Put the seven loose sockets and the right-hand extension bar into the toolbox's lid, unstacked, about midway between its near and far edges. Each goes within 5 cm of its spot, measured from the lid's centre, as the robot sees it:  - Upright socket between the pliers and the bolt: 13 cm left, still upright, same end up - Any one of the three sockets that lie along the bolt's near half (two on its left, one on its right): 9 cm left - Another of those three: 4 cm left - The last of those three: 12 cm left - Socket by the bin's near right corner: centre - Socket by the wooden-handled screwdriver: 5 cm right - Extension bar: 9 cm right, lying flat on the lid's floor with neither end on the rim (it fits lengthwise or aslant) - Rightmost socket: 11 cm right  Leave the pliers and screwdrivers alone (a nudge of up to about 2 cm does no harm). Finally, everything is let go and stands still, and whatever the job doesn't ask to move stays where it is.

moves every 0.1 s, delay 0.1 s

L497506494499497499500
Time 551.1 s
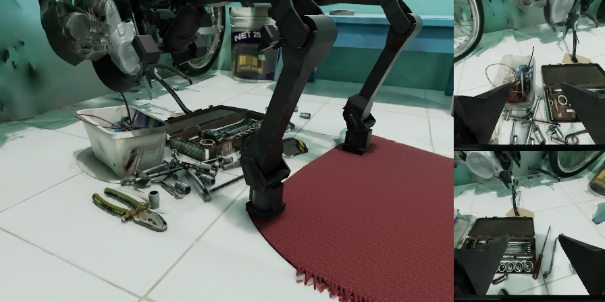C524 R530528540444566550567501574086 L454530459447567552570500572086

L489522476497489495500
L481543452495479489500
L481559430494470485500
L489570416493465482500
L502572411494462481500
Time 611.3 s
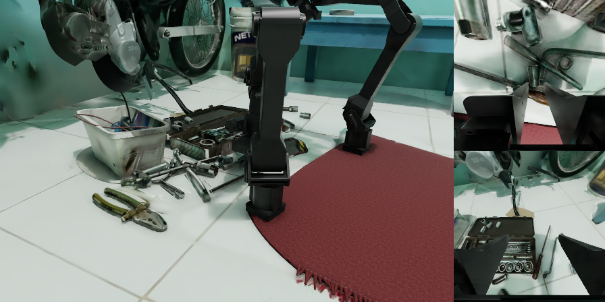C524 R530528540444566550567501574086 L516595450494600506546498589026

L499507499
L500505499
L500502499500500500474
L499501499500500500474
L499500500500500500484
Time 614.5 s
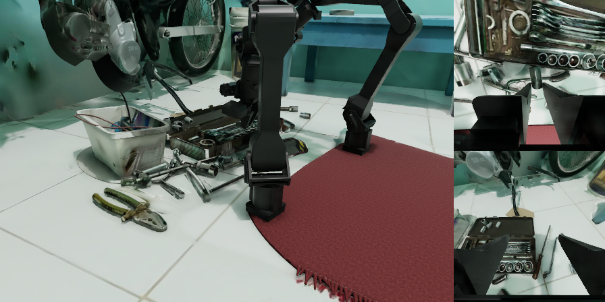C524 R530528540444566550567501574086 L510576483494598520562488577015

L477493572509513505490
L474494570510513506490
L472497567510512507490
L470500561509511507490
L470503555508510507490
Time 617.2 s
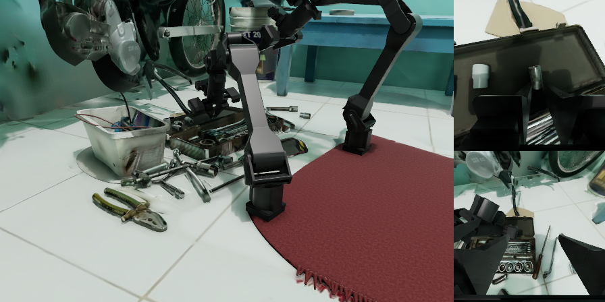C524 R530528540444566550567501574086 L484589537488588546586485549015

L500502500499500500514
L500501500499500500509
L500500500500500501508
L500500500501500500495
hold
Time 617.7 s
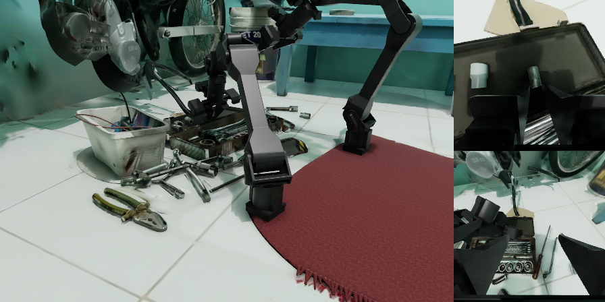C524 R530528540444566550567501574086 L484589537488588546586486549022

hold
hold
hold
L500494500
L501488500
L500484500
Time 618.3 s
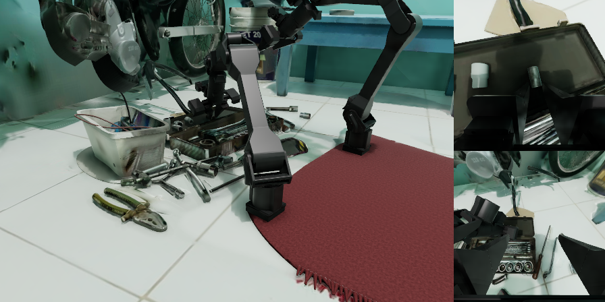C524 R530528540444566550567501574086 L484587537488588546586486549022

L500489499
L500489499499506504529
L500488499499512508529
L500485500500515510515
L500486500500515510500
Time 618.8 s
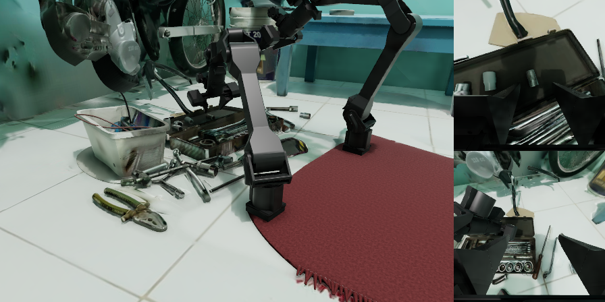C524 R530528540444566550567501574086 L484581537488587547592493537052

L500486500499515509500
L500485499499515509500
L500490500500509506500
L500498500500503502500
hold
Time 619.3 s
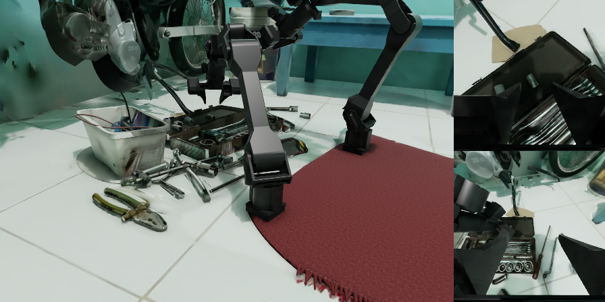C524 R530528540444566550567501574086 L484575537487586549598504519050

hold
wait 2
L500501499500501500500
L498500494499502502500
L494498489498504505500
L492497483496507508500
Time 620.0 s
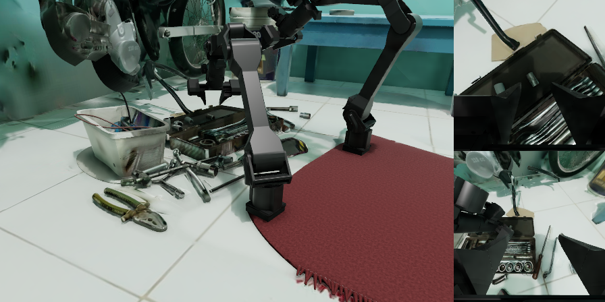C524 R530528540444566550567501574086 L483576535487587548598506516050

L489497478495509510500
L487497472494511511500
L486498467492513512500
L486498463491514514500
L486498459490516515500
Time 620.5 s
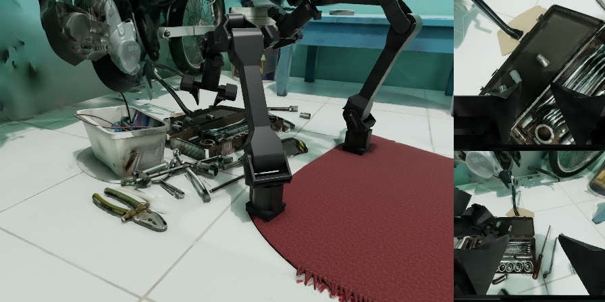C524 R530528540444566550567501574086 L477574520480589541597525494050

L487501454489517514500
L488502451488518514500
L490503450487518514500
L491504448486518514500
L493506447486518513500
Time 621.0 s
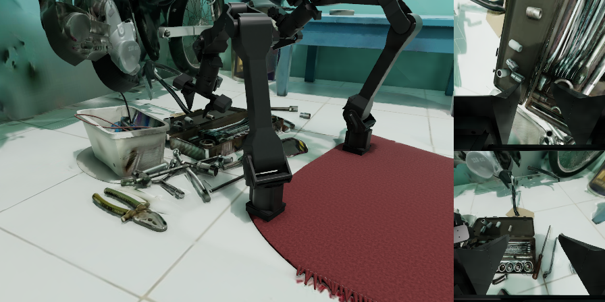C524 R530528540444566550567501574086 L472574495471591529581540458050

L495508447486519512500
L497509449485519511500
L498510451485518509500
L499509454486516508500
L501510457487515507500
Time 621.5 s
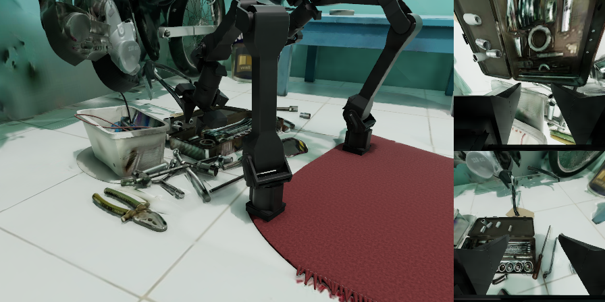C524 R530528540444566550567501574086 L471578470464592517556536426050

L502510462489513506500
L502509469490512505500
L502508475492509504500
L501505482494507503500
L501503489497504501500
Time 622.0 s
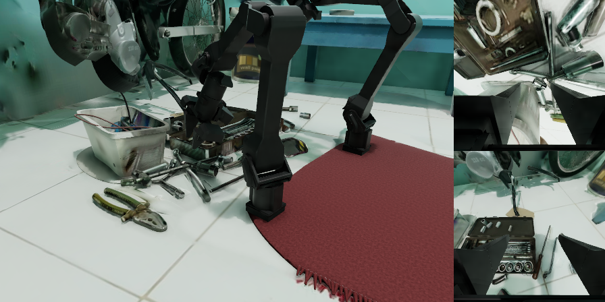C524 R530528540444566550567501574086 L472582455460591510539527412050

L501501496
hold
hold
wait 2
L495503498498504501500
L489505495496508502500
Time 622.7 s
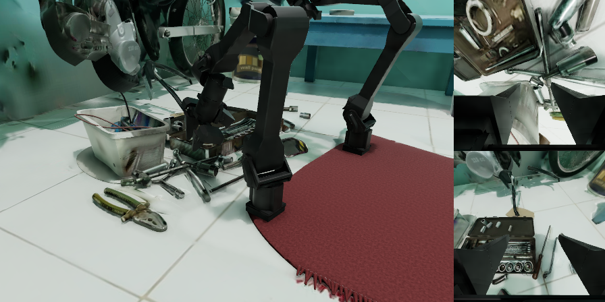C524 R530528540444566550567501574086 L472582454460591510536526410050

L489505495495509502500
L490506496495509501500
L489507496495510501500
L490506496496509502500
L490506496496509502500
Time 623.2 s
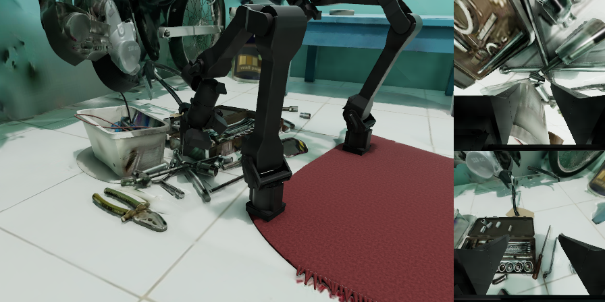C524 R530528540444566550567501574086 L466585451460591510519519404050

L489508497496509502500
L490507498496509501500
L492509498496509501500
L492511499495509502500
L493510500496508502500
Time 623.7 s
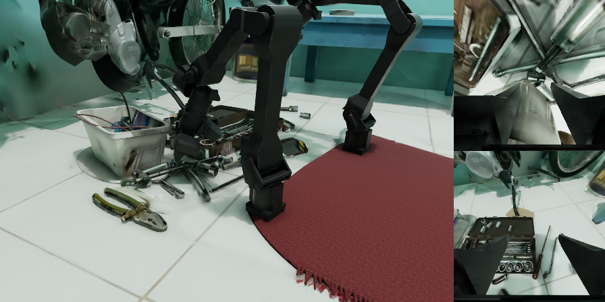C524 R530528540444566550567501574086 L462590450460591510504512401050

L494511501498505500500
L494512501
L496509501
L497507501
L497506502
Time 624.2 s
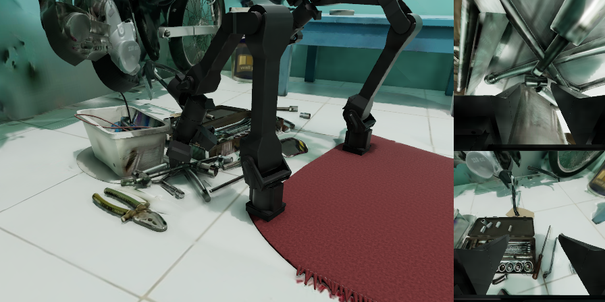C524 R530528540444566550567501574086 L460594450460591510500511401050

L497505501
L498504501
L499503500499500500460
L500501500500500500460
L500500500500500501463
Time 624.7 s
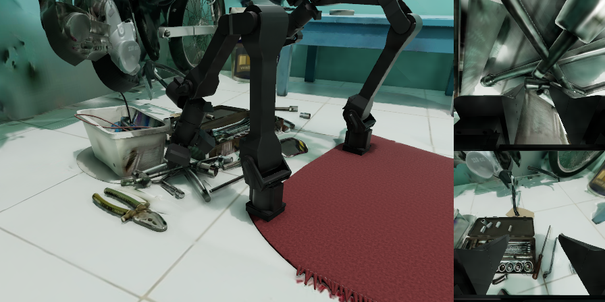C524 R530528540444566550567501574086 L459596451460591510500510401035

L500500500500500500465
L500501500500500500465
L500500500500500500465
L503495499
L505489498
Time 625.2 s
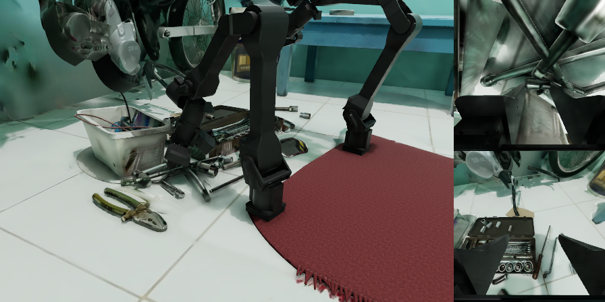C524 R530528540444566550567501574086 L459596450460591509500510401035

L507486499
L504489500
L504489500
L506487499
L506488500
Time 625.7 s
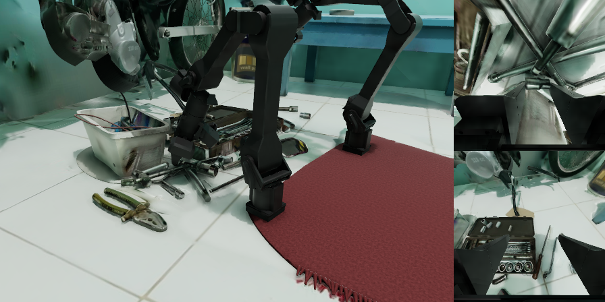C524 R530528540444566550567501574086 L462590449460591509500510400035

L507489500500501500490
L509490499
L508491499
L508492500
L510491501
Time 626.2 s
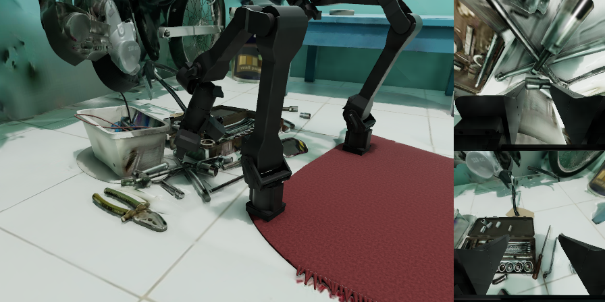C524 R530528540444566550567501574086 L466586449460591509499509400035

L509492500
L505495500
L501498500
hold
hold
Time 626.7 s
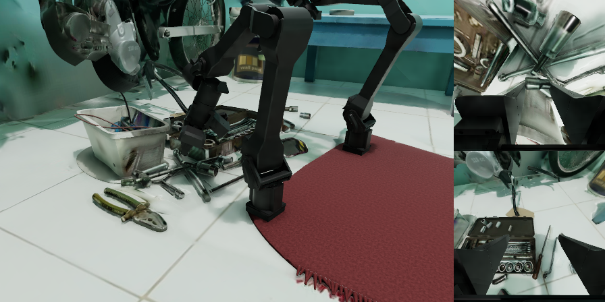C524 R530528540444566550567501574086 L468584449460591509499509400035

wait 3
L499498504
L497496511502500499490
L496492522505498498490
L495488534507496497490
L494487543509495497490
L494486551510494495490
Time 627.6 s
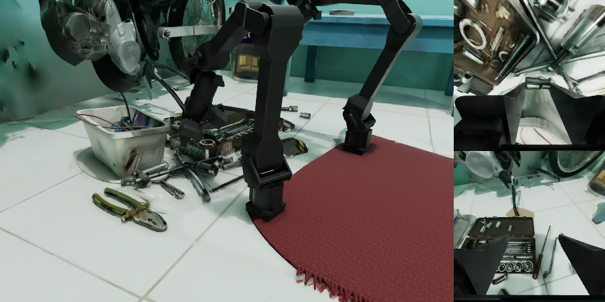C524 R530528540444566550567501574086 L466579462462591515504518402035

L495486557511494494490
L497486563512493493490
L500489565512493492490
L502491567512493491490
L506495566512493490490
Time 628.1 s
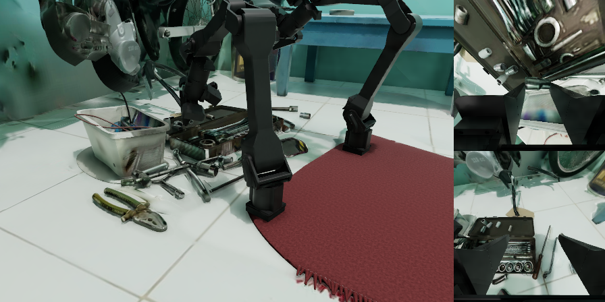C524 R530528540444566550567501574086 L464574493469591529519536409035

L508497563511493490490
L510499559510494490490
L513501554509494490490
L514503548508495491490
L513505540506496492490
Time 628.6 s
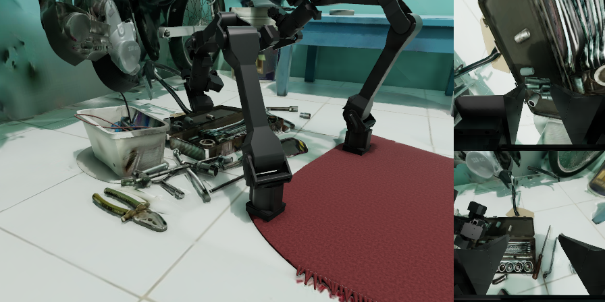C524 R530528540444566550567501574086 L469575522479589541536546419035

L511504532505496493490
L509504523504497494490
L505502513503498497490
L503502505
hold
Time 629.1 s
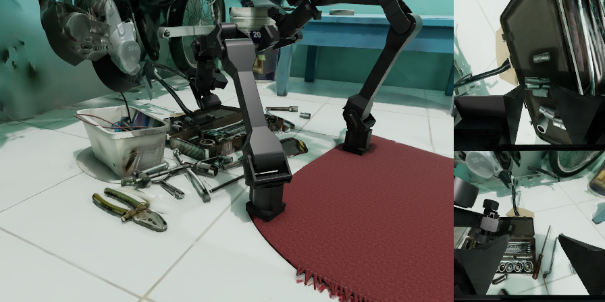C524 R530528540444566550567501574086 L473577533484587546542548423035

hold
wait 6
L500506500498501499490
L500512500495501498490
L500511500496501499490
L500511500496501499490
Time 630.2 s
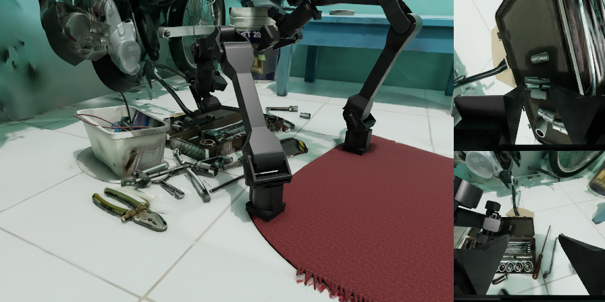C524 R530528540444566550567501574086 L473580532485590542543544421035

L500513500495501499490
L500510500496500499490
L501509501
L500509501
L500510500
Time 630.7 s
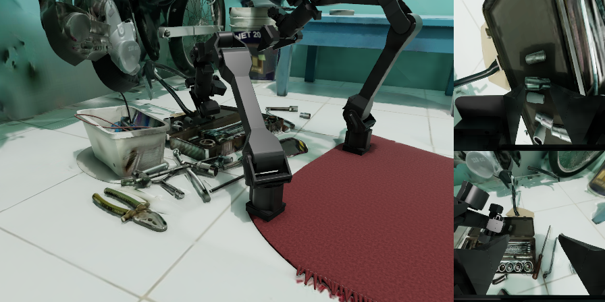C524 R530528540444566550567501574086 L472585532487591538543540419035

L499509500
L500506501
L500504500
L500502500500500500514
L500501500500500500512
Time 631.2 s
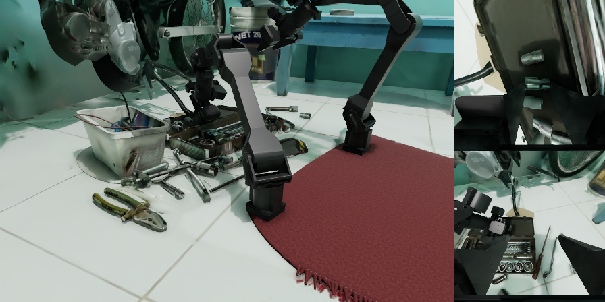C524 R530528540444566550567501574086 L472588532487591538543540419035

L500500500500500500512
L500500500
hold
hold
hold
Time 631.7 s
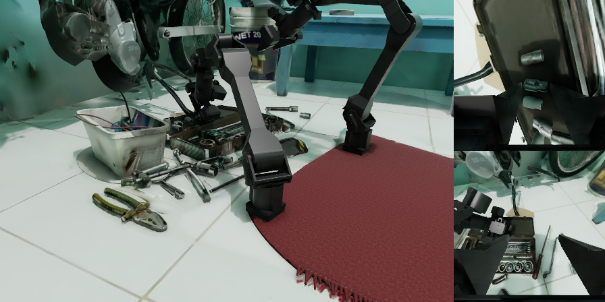C524 R530528540444566550567501574086 L472588532487591538543540419047

hold
L501494500
L501488499
L500484499
L500488499
L500490499
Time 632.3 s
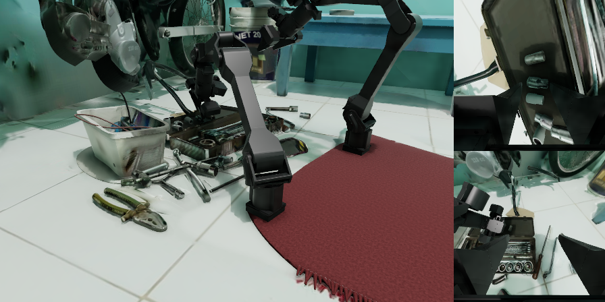C524 R530528540444566550567501574086 L473583532487591538543540419047

L501487499502500500500
L503486497503500500500
L504487496503499501500
L506489494502499501500
L507489493502500500500
